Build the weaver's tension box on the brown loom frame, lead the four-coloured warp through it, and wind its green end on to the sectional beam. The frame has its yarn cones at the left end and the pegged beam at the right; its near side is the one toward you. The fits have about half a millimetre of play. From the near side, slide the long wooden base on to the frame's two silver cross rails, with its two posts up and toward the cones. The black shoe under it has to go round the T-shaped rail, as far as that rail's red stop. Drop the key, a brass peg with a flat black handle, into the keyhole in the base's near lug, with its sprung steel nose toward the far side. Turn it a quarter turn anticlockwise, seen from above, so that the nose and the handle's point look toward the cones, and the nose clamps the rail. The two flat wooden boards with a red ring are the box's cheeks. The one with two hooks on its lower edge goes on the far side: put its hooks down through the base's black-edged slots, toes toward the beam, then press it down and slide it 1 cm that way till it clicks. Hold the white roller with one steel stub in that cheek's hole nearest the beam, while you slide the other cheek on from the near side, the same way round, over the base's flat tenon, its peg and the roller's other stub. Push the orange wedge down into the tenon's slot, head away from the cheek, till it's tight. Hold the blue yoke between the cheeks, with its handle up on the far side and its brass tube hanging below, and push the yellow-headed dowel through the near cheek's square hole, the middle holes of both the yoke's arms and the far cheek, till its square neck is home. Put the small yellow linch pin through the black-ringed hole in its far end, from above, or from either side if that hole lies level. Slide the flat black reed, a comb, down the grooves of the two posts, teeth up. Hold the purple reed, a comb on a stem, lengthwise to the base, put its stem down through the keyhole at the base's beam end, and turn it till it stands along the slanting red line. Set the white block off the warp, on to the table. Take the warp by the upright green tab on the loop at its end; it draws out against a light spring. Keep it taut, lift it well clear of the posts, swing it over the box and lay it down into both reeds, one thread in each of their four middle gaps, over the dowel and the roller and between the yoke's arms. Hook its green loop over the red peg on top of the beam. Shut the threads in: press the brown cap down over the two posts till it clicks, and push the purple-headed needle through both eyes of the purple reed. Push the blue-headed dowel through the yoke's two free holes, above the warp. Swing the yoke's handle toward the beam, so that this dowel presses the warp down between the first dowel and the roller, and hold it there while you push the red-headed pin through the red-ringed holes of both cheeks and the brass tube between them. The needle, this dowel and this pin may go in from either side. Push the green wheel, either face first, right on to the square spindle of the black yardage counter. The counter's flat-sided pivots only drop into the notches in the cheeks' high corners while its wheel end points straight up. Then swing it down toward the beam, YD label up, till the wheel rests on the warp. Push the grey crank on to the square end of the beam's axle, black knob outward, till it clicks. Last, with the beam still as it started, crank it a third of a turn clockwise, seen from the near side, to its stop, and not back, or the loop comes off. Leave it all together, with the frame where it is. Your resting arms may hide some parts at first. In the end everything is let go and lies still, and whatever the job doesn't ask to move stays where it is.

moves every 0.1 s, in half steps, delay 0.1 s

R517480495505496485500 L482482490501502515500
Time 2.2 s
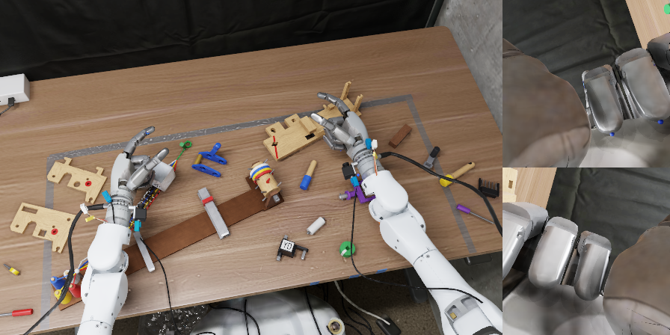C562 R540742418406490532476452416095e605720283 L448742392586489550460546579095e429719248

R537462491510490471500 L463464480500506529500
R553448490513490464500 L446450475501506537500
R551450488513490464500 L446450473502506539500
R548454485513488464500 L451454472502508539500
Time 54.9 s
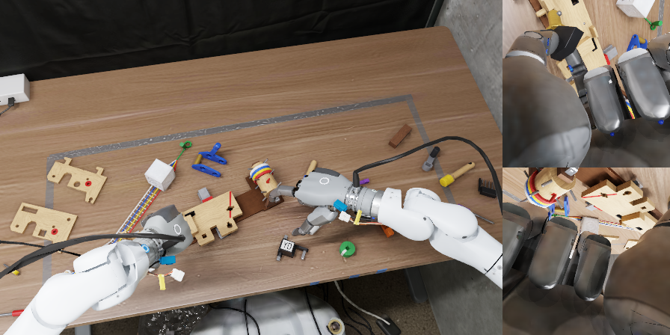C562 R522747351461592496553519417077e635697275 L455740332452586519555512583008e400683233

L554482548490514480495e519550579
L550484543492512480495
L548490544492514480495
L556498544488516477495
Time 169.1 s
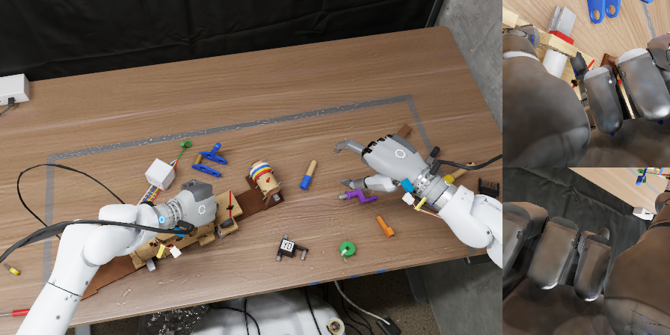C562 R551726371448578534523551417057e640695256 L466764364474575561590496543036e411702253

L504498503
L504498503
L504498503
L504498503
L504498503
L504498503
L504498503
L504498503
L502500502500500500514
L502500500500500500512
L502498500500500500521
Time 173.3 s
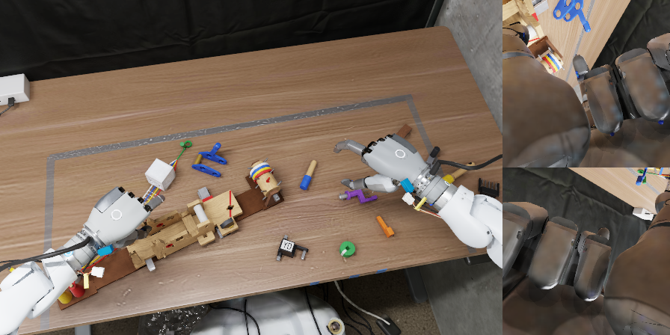C562 R551726371448578534523551417057e640695256 L443739348509586550539451578054e407696219

L443478488497482473500
L452488494498484481500
L451488492498486481500
L445478489497482473500
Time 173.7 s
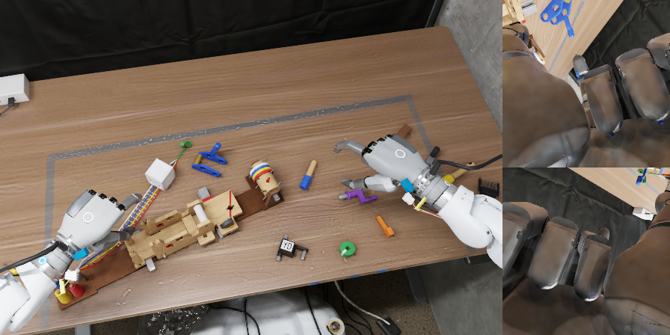C562 R551726371448578534523551417057e640695256 L435735346518585550523447582054e408696216

L451486492498486481500
L459492490497488483500
L461486490496486479500
L459486492498486481500
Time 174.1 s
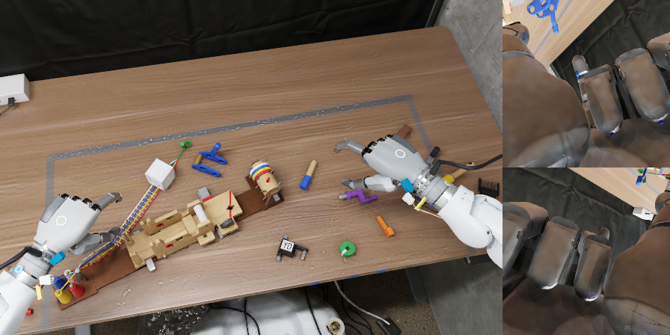C562 R551726371448578534523551417057e640695256 L426731345526582551507446584054e409696213

L473494494498492487500
L479494494498492489500
L481492494498492489500
L481492494498492489500
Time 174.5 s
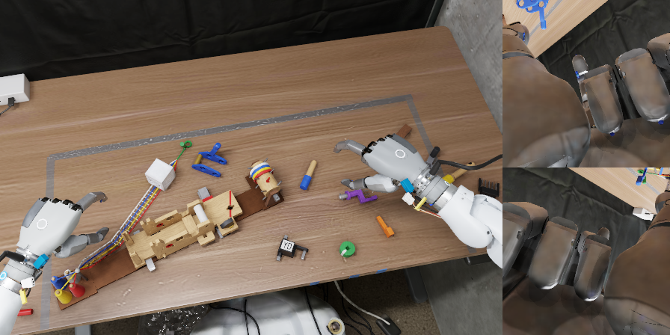C562 R551726371448578534523551417057e640695256 L421729344530581551497447585054e409697212

L482494496500494490500
L484496497500494492500
L487496495500494492500
L487494495500494492500
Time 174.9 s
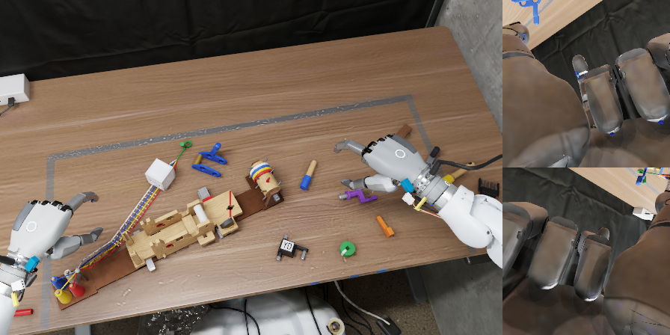C562 R551726371448578534523551417057e640695256 L418728343533579552491448585054e410697211

L487496495499496494500
L490500498
hold
hold
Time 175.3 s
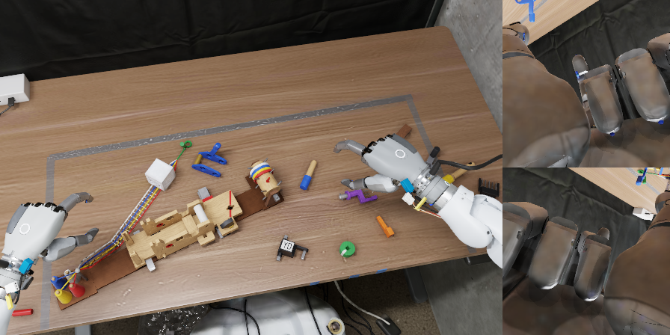C562 R551726371448578534523551417057e640696255 L417728342534578552488448585054e410697210

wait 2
R514514493494516499500
R528528485488530498500
R532534474486536497475
R532532472486536497475
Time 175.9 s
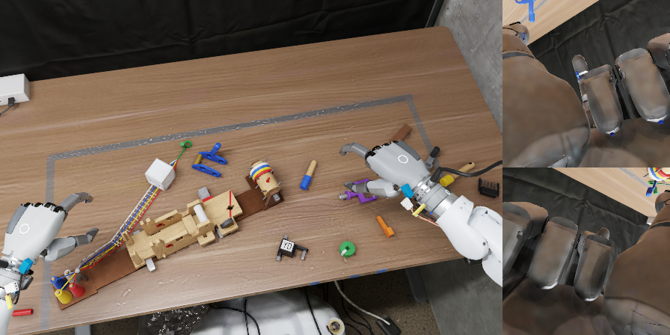C562 R556731370456582537509546412045e639698247 L417728342534578552488448585054e410697210

R531530469484536499492
R533530470484536499500
R533530470486536499500
R529532467486536499500
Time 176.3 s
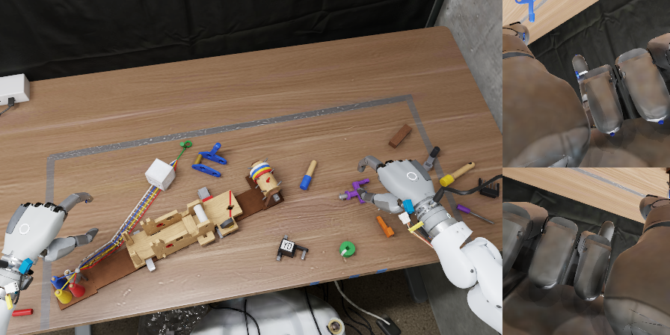C562 R565737365468586540486537408033e635701234 L417728342534578552488448585054e410697210

R527532467484534499500
R527530469484534499500
R526530471486536499500
R522532472485536501500
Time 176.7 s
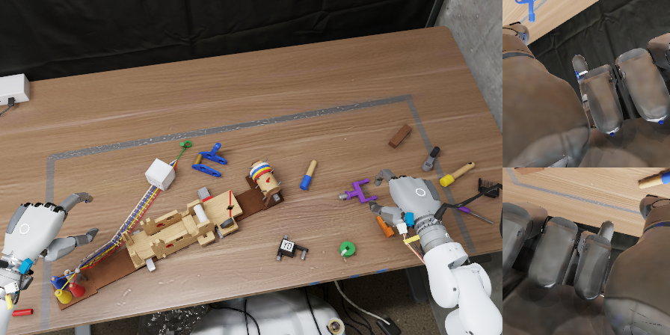C562 R573743360482591537462529412033e630705229 L417728342534578552488448585054e410697210

R517532475485534501500
R517532479485534501500
R514534480485534501500
R512534482485534501500
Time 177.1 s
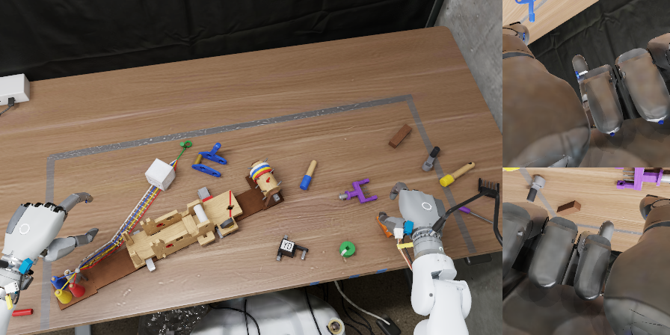C562 R581750355493595531440521423033e623712231 L417728342534578552488448585054e410697210

R507538487485534501500
R504540491485534501500e408566522
R501542494485532501500e379568502
R506548493485536501500
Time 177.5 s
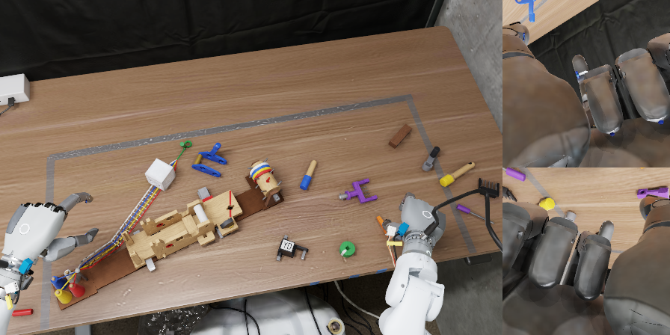C562 R585757352502597523423516438033e608723237 L417728342534578552488448585054e410697210

R504546499486536499500
R497544504485532501500e363532511
R495530505491522502500e386518499
R502526502495512503500
